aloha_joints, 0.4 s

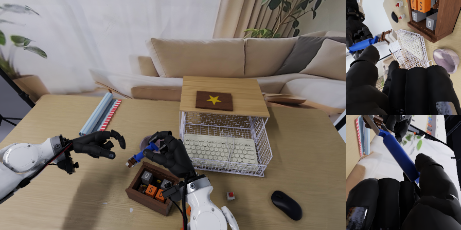R joints -109 -90 69 -111 -26 -10 -1, 398 50 285, 19 92 33, -98 16 11, 15, tips 5 -130 205, 14 -147 192, -20 -127 106, -7 -125 94, 13 -116 90. L joints 64 -32 -42 -81 -31 -31 -29, 425 159 215, -41 -91 -1, 86 -38 -32, 34, tips -20 131 208, -2 171 203, -19 130 106, -5 129 94, 12 123 88. Camera 93 -24 719, 70 1 -72, 1 -100 -1
[1.126, -0.561, -0.739, -1.410, -0.533, -0.544, -0.512, 0.37, -0.020, 0.131, 0.208, -0.002, 0.171, 0.203, -0.019, 0.130, 0.106, -0.005, 0.129, 0.094, 0.012, 0.123, 0.088, -1.901, -1.577, 1.197, -1.943, -0.456, -0.174, -0.022, 0.15, 0.005, -0.130, 0.205, 0.014, -0.147, 0.192, -0.020, -0.127, 0.106, -0.007, -0.125, 0.094, 0.013, -0.116, 0.090]

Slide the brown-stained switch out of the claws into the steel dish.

[1.138, -0.567, -0.731, -1.415, -0.514, -0.546, -0.488, 0.36, -0.020, 0.131, 0.208, -0.002, 0.171, 0.203, -0.019, 0.130, 0.105, -0.005, 0.129, 0.094, 0.012, 0.123, 0.088, -1.902, -1.582, 1.197, -1.941, -0.452, -0.175, -0.026, 0.00, 0.005, -0.130, 0.205, 0.014, -0.147, 0.192, -0.020, -0.127, 0.106, -0.007, -0.125, 0.094, 0.013, -0.116, 0.090]
